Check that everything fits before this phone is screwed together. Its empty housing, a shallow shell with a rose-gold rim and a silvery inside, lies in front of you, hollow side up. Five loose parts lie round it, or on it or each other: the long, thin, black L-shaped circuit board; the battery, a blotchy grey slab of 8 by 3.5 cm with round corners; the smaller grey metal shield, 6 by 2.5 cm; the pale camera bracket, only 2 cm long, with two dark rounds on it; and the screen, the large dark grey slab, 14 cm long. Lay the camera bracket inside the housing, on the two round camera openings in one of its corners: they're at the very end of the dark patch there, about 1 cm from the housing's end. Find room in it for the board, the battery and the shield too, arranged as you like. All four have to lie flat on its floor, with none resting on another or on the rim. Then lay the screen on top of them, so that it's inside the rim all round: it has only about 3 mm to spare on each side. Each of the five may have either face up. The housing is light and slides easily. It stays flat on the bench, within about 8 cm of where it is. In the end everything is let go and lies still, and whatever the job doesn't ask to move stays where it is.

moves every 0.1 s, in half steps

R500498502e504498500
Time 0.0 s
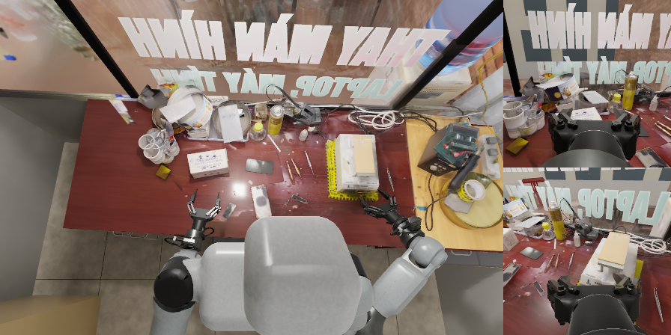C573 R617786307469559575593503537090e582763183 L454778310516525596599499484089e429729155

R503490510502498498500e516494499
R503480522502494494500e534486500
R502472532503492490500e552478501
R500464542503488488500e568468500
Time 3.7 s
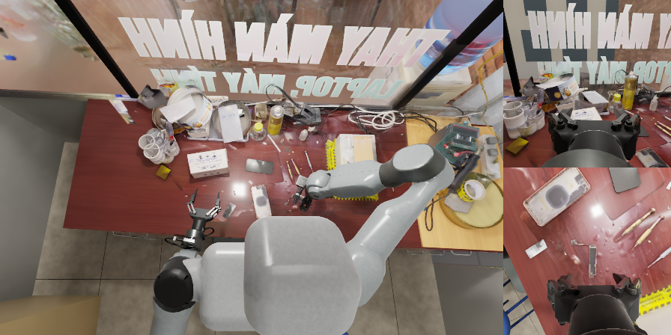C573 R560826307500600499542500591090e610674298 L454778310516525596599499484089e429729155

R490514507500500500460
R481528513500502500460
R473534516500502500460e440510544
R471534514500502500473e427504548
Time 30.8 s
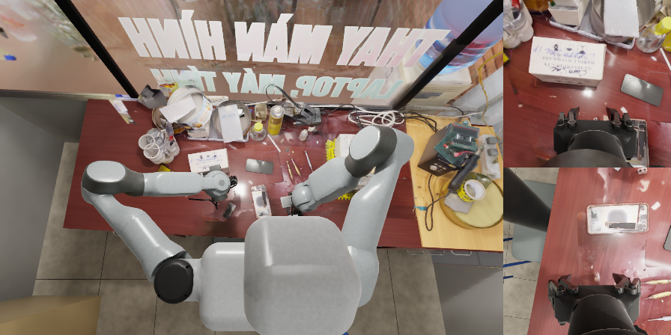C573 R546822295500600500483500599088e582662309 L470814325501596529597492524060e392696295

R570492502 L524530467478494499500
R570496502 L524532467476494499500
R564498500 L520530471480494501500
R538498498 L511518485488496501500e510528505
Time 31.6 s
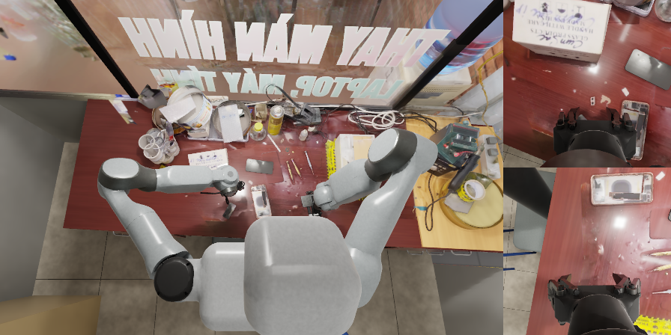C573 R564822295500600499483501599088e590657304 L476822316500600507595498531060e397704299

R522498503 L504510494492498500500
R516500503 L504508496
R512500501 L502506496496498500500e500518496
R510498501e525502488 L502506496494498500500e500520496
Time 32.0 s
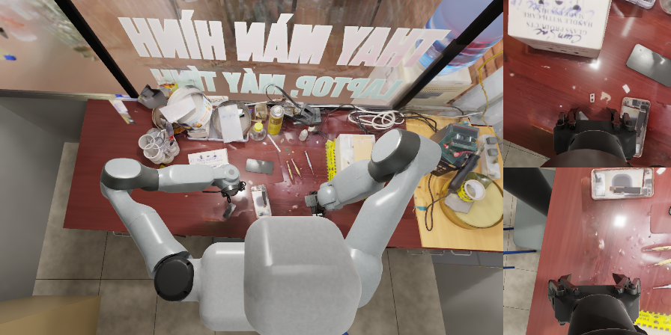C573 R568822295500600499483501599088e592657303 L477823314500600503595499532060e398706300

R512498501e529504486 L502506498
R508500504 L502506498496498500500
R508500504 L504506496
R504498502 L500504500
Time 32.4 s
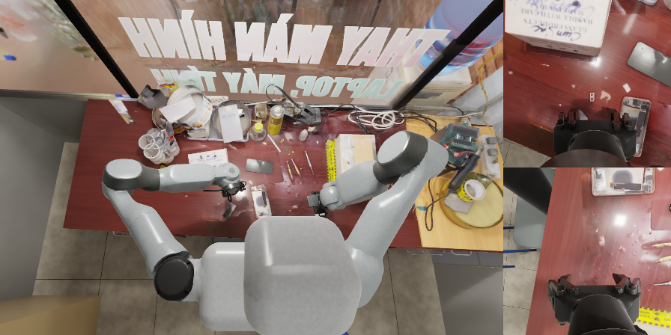C573 R570822296500600499484501599088e595657301 L477824314500600501595500533060e398707300

Re512502495
Re512502495
hold
hold
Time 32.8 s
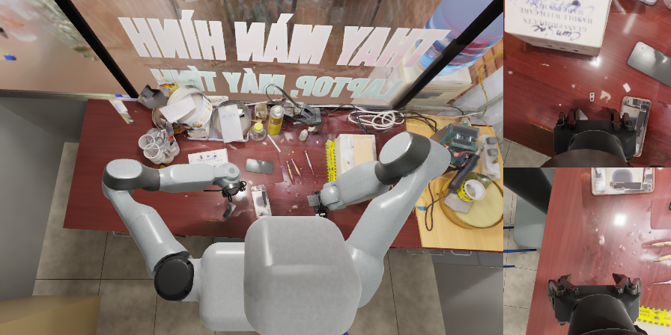C573 R570822296500600499484501599088e596657301 L477824314500600501594500533060e398707300

hold
hold
hold
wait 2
L498516504498500500464
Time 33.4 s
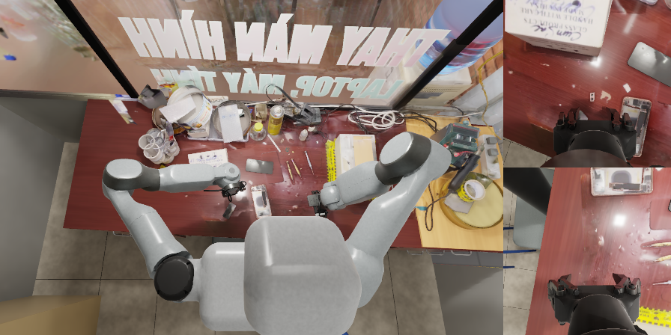C573 R570822296500600500484500599088e597657300 L477825314500600500594500533055e399708300

L495532510498500500464
L491542515500500500474
L491542517500500502492
L493540510
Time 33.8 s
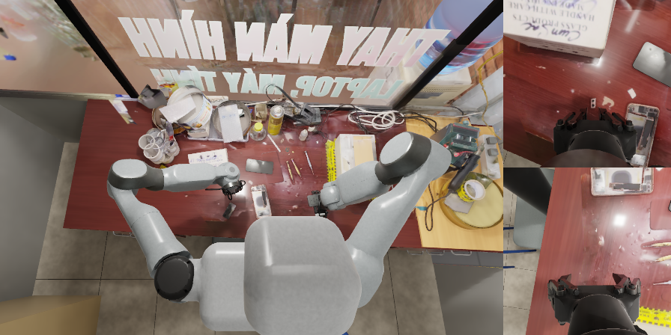C573 R570822296500600500484500599088e597657300 L476832317499600500594501533025e401711301

L497540510
L496532504
L498524502
L500514502502502498495
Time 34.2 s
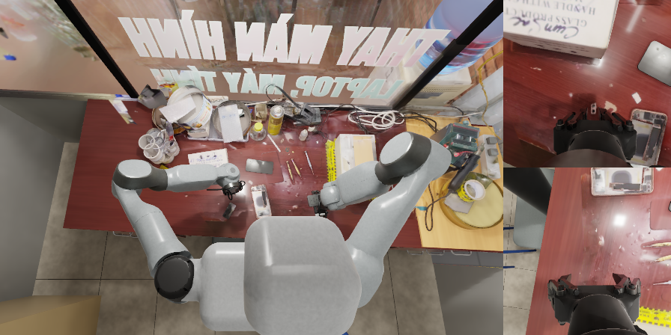C573 R570822296500600500484500599088e597657300 L476838318499600500594501533024e402714301

L500510500502502498495
L498506498500500500484e506494506
L498506498500500500486e508494508
L498504498500500502491
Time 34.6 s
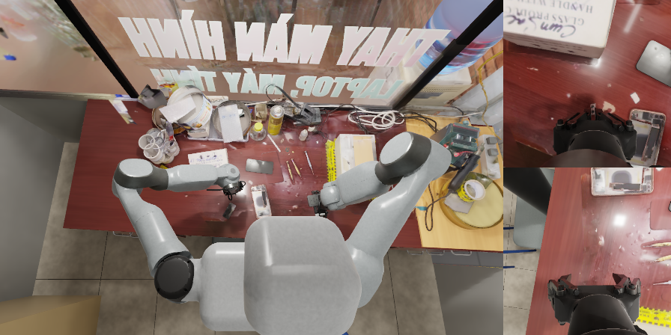C573 R570822296500600500484500599088e597657300 L477839318500600501594499533009e403713302

L494502498
L494504498
L494504498
L494498498
L494492498
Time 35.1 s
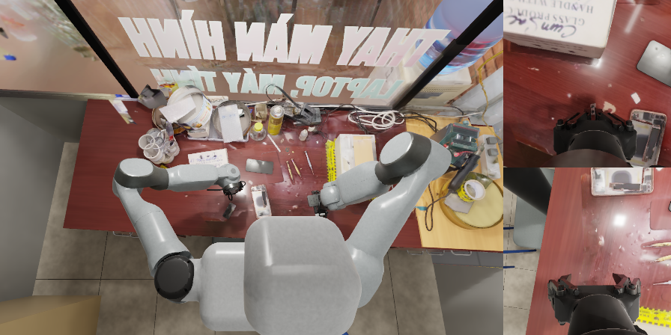C573 R570822296500600500484500599088e597657300 L476839318499600500594501533009e403713302

L496484498
L504474500
L508474504
L508476504
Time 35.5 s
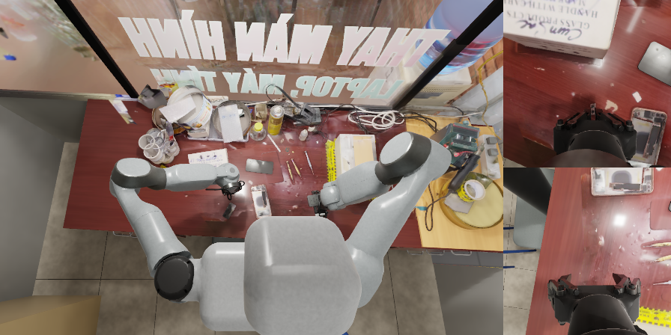C573 R570822296500600500484500599088e597657300 L475835317499600500594501533009e403710302

L508484504500546498500
L508490504500592498500
L504494506502608500500
L500496506502608500500
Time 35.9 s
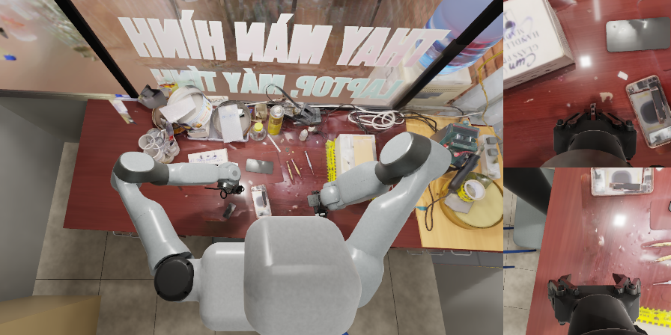C573 R570822296500600500484500599088e597657300 L476834317500600500595500470009e407704306

L500496504500606500500e556436539
L500496504500606502500e566430540
L494496506502608502500
L496498502500606502500
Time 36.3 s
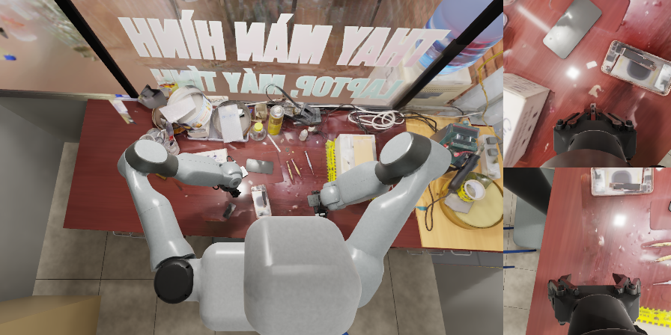C573 R570822296500600500484500599088e597657300 L476834318500600501545500411009e418693312

L498496500500606502500e590428531
L502494502500606500500e610420530
L494494502502608502500
L494498498502608502500
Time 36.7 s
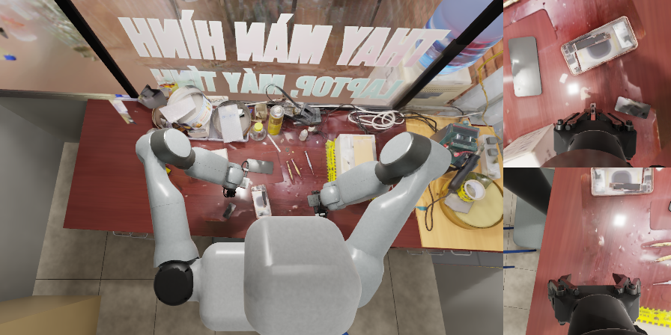C573 R570822296500600500484500599088e597657300 L477834319501600501467502406009e436681317

L498498494500608502500
L496496496500608502500e536482500
L496496498500606502500e514490499
L504498494498604500500
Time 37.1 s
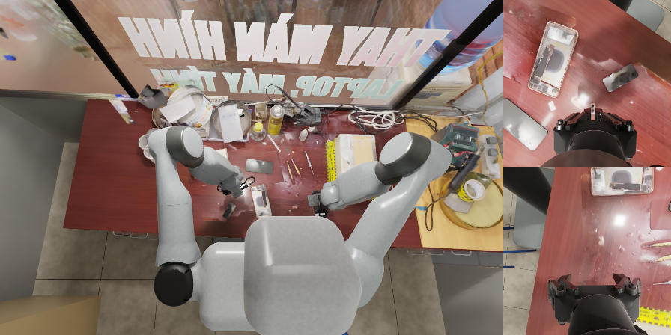C573 R570822296500600500484500599088e597657300 L477834318501600501409501458009e446676317

L504498494498608502500
L500496498500608502500e522488499
L514494501500576502500e490500501
L534494500500544500500
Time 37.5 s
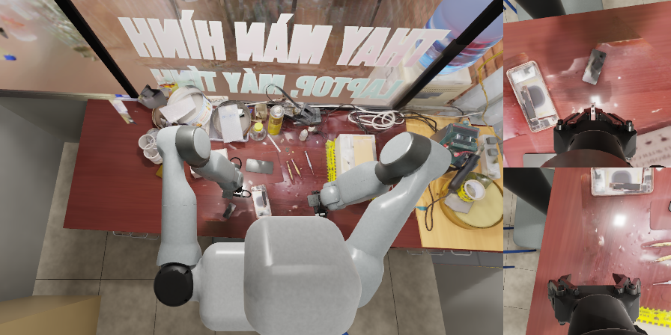C573 R570822296500600500484500599088e597657300 L478834318499600501402499521009e451674317

L560496506500538498500
L569498512498538498500e500520504
L571498516500536498500e490526507
L569498514500536498500
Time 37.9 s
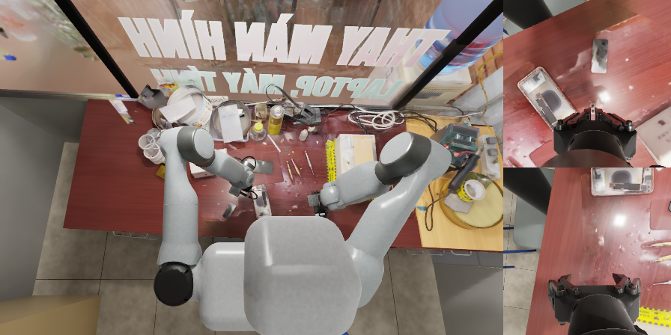C573 R570822296500600500484500599088e597657300 L489833321499600500412499547009e452677318

L565498510500536498500
L563498512500536498500e494528504
L557500511500536498500e488532505
L555498511500536498500
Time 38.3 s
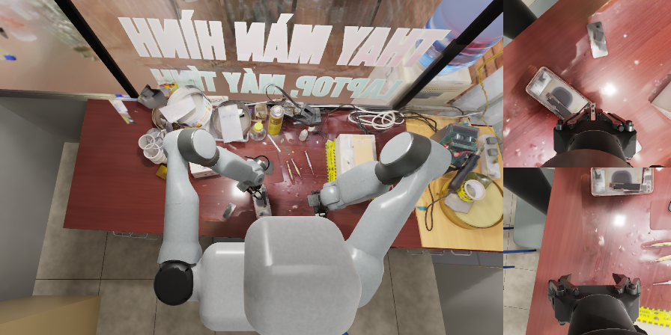C573 R570822296500600500484500599088e597657300 L499833323500600500427500569009e453682319

L549498507500536498500
L543498508500534498500e494524502
L528498502500522498500e478528503
L526498502500518498500
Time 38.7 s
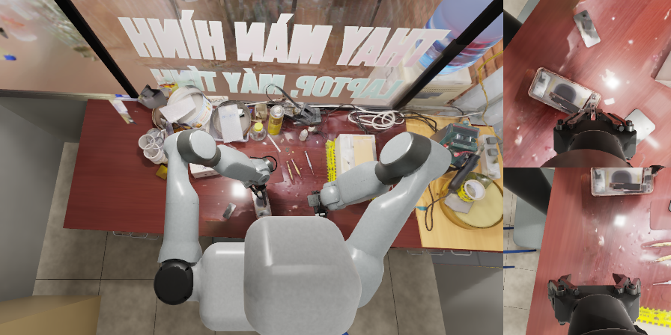C573 R570822296500600500484500599088e597657300 L505834324500600500443500582009e452686319

L526498500500522500500
L526496502500524500500e486524501
L516496501500514498500e468530502
L516498501498514496500
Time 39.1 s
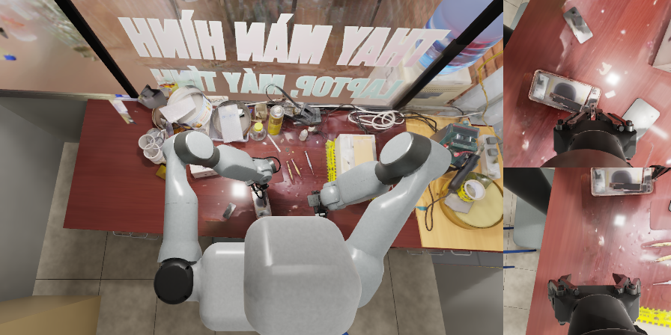C573 R570822296500600500484500599088e597657300 L508833325500600500455500589009e450690319

L520498501500526500500
L516498503500524500500
L512496503500526500500e498506500
L508496506502534500500e498504500
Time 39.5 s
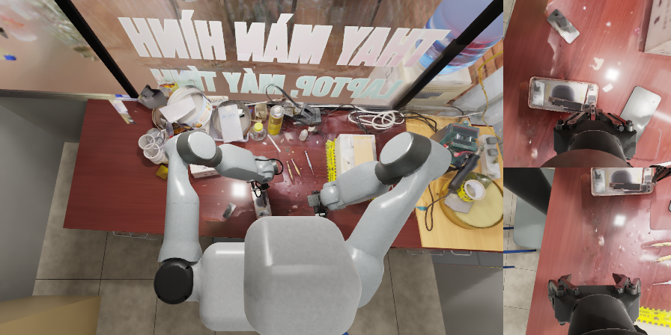C573 R570822296500600500484500599088e597657300 L510833325500600500474500596009e451690319

L512498497500520498500
L506498498
L504496502
L504496502
L504496502
L504496500
L504498500
L504498500
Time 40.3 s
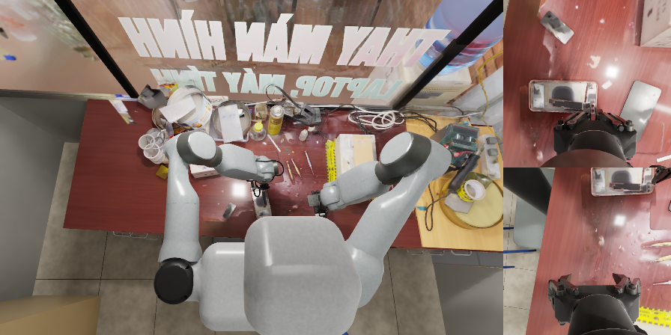C573 R570822296500600500484500599088e597657300 L511833325500600500479500598009e451690319

hold
hold
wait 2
L502506494
L501514490500502500500
